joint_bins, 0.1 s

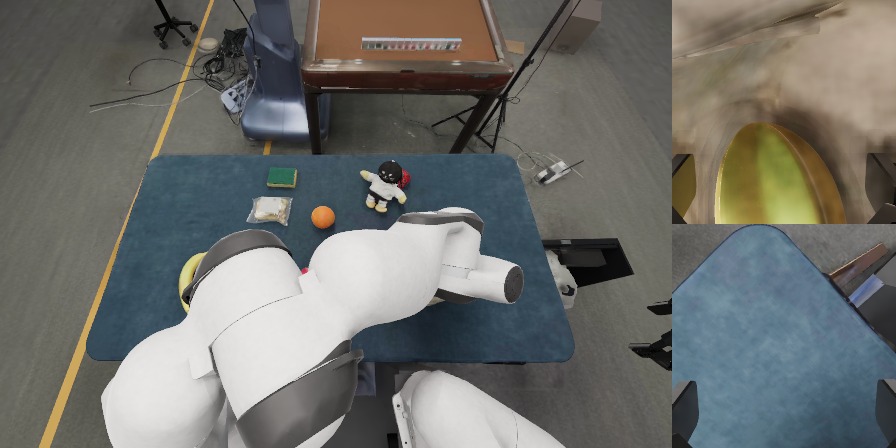R joints -31 -41 -26 -147 -18 108 42, 164 -565 323, 0 0 -100, -73 68 1, 85. L joints -46 34 -17 -107 49 121 -72, 371 -225 65, 41 35 -85, -81 -28 -51, 81. Camera 133 -16 848, 41 2 -91, 1 -100 -1

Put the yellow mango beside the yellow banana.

128 128 128 128 128 128 128 255 128 126 128 124 130 130 125 243
